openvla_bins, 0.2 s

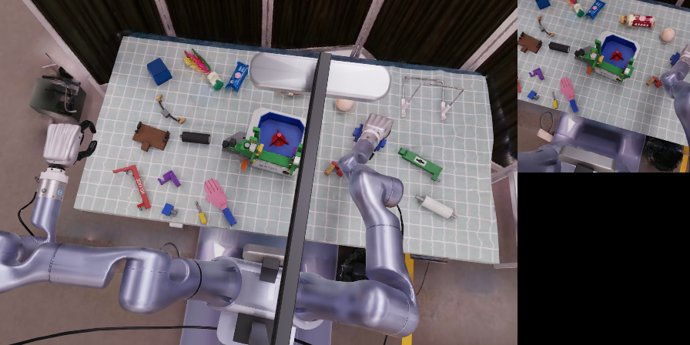R 379 -127 1248, -23 18 96, 42 -87 26, 79, tips -35 80 129, -47 144 140, -41 79 80, -55 82 68, -71 77 58. L -437 -95 962, 48 -20 85, 6 -96 -26, 19, tips 8 102 117, 30 115 147, 33 77 94, 46 80 80, 63 78 73. Camera 1177, 0 -28 -96

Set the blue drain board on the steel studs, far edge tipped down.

128 127 127 128 128 128 204 128 128 128 128 128 128 128 128 128 128 128 128 128 128 128 128 128 128 128 128 128 61 128 128 128 128 128 128 128 128 128 128 128 128 128 128 128
